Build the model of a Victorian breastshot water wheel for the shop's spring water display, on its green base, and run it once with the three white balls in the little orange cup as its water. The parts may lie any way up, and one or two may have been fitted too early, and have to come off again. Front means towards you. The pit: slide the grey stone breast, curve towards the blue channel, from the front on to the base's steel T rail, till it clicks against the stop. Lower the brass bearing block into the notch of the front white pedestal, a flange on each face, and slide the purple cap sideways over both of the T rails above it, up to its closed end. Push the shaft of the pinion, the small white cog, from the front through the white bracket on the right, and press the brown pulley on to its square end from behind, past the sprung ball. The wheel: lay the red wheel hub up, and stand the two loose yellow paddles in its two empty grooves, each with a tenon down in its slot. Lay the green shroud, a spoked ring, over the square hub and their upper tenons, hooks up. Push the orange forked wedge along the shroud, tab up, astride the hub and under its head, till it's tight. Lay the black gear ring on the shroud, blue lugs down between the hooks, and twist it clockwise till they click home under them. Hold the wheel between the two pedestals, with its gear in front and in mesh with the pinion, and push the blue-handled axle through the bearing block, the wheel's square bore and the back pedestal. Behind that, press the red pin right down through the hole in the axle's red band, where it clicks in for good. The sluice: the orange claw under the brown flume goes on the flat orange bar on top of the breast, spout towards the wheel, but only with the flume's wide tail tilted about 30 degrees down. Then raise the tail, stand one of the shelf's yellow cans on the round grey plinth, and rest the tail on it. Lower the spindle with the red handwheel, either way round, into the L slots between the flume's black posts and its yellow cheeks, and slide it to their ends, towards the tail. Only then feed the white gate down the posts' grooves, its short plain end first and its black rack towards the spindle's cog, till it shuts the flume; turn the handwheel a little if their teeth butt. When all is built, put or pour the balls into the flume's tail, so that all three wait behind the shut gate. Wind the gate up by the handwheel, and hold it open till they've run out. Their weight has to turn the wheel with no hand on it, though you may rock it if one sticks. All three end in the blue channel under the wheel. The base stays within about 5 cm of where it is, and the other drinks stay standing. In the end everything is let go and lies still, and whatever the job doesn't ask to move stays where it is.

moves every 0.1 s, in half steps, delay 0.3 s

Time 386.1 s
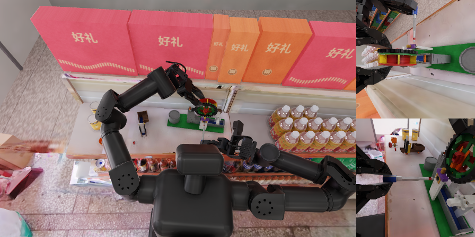C559 R533749361436568536570571490018e646693292 L535720408568573490514500599042e433690364

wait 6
L502498496
L504498495
L504498495
L503498493
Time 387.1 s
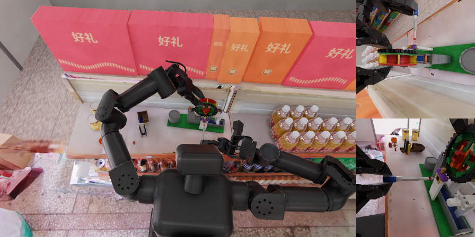C559 R533749361436568536570571490018e646693292 L535719408568573490515500599042e433689364

L502498496
hold
hold
hold
